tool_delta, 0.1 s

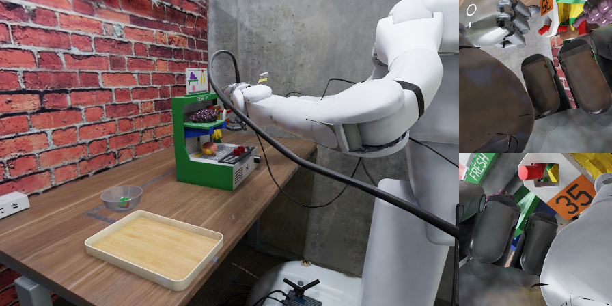R -6 202 1169, -92 1 40, 40 1 92, 59, tips -26 -122 250, -24 -193 251, -3 -137 150, 18 -140 143, 34 -152 127. L 59 127 1005, 19 70 69, -64 -44 62, 76, tips -55 123 240, -57 212 239, -19 146 142, 0 150 131, 19 159 122. Camera 418, 0 28 96, 100 0 0

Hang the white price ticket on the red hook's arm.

R500501501500500500506t499501500i499499500r500500500l500500500 L500500500500500500502t500500500i500499500r500500500
